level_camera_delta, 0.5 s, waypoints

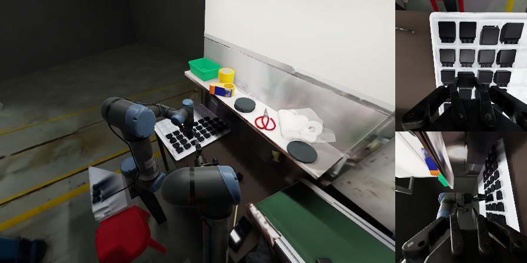R -3 720 595, -17 -3 99, 0 100 3, 39. L -63 883 826, 0 100 0, -59 0 81, 44. Camera 972, 0 71 70, 100 0 0

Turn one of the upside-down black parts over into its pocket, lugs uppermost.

R500500500500500500501 L524409418497435500460
